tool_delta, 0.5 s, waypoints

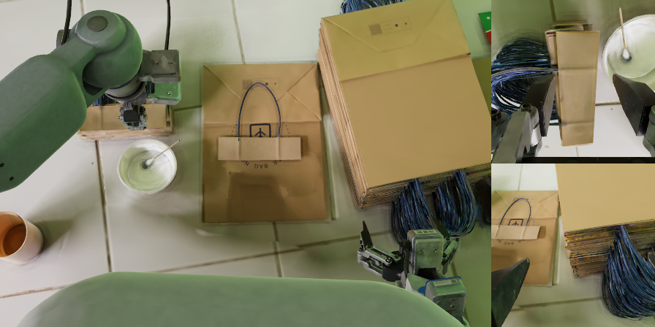R 231 977 186, -6 61 79, 100 -2 10, 101. L -180 1063 393, 1 100 8, 5 8 -100, 50. Camera 1196, 0 96 27, 100 0 0

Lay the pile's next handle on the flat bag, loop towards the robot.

L467495508500499499499
